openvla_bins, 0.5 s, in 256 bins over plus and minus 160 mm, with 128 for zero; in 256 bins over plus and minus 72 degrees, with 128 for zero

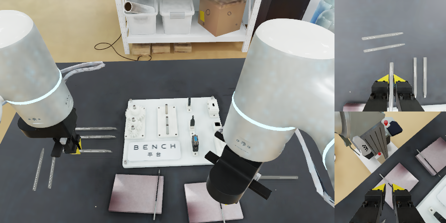R 128 185 513, -9 76 65, -76 -47 45, 13. L -241 100 622, 2 64 77, 1 -77 64, 8. Camera 592, -1 -66 -75

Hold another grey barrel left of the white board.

133 148 136 143 84 73 43 127 143 145 127 127 127 0
